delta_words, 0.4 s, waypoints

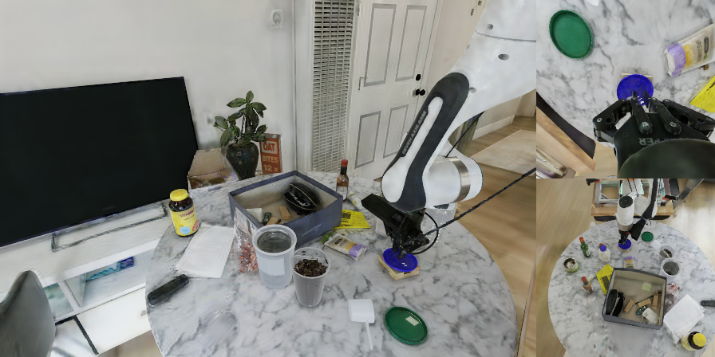R 339 519 552, 3 100 1, -36 0 93, 21. Camera 577, -2 45 89, 100 5 0

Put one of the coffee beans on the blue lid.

R left 3 up 82 near 8 tipnear 1 tipleft 2 open 44
